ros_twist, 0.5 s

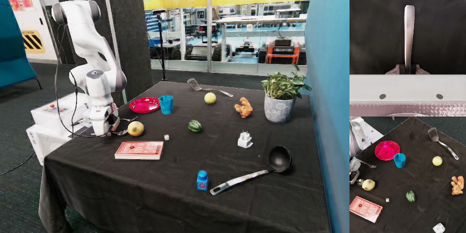R 326 -268 16, 0 2 -100, -37 93 2, 10. Camera 1011 -907 527, -42 78 -46, 90 44 -7

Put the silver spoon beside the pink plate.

twist: {linear: {x: -0.014, y: -0.009, z: 0.007}, angular: {x: 0.00, y: 0.00, z: 0.00}}
gripper: {position: 0.000}
